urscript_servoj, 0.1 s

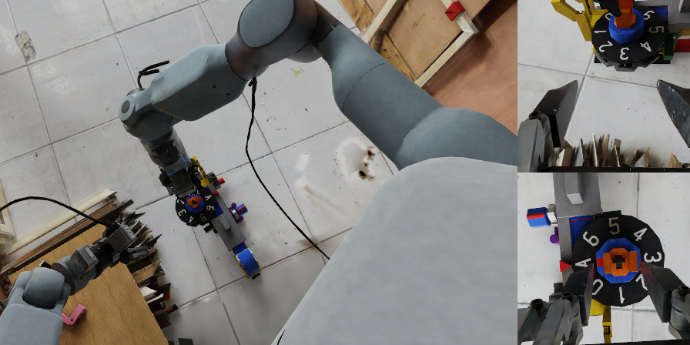R joints 15 72 -93 60 11 30 -57, 429 -82 151, -32 14 -94, 40 92 0, 42. L joints -3 -56 86 -61 -41 -27 37, 460 37 162, -6 -77 -64, -96 23 -18, 65. Camera 124 44 1181, 19 -26 -95, -80 -60 0
servoj([0.2572, 1.2642, -1.6276, 1.0550, 0.1984, 0.5214, -0.9953]) # right
rq_move(150) # right
servoj([-0.0575, -0.9824, 1.5023, -1.0666, -0.7114, -0.4718, 0.6501]) # left
rq_move(90) # left

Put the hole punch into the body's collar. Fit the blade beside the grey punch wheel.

servoj([0.2726, 1.1359, -1.5734, 1.1821, 0.1983, 0.4636, -1.0191]) # right
servoj([-0.1992, -1.0134, 1.5719, -1.0815, -0.5411, -0.4167, 0.7268]) # left
rq_move(91) # left
